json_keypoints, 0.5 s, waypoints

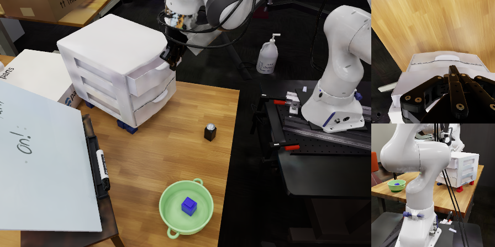R 564 2 279, 15 -12 -98, 56 83 -1, 1. Camera 516 707 789, 1 -67 -74, -100 -1 0
{"arm": {"points": [546.0, 16.1, 397.1, 558.6, -6.7, 279.5, 570.3, 10.6, 279.3]}}

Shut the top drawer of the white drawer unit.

{"arm": {"points": [580.0, 3.3, 398.8, 594.4, -19.6, 281.4, 606.6, -1.5, 281.4]}}
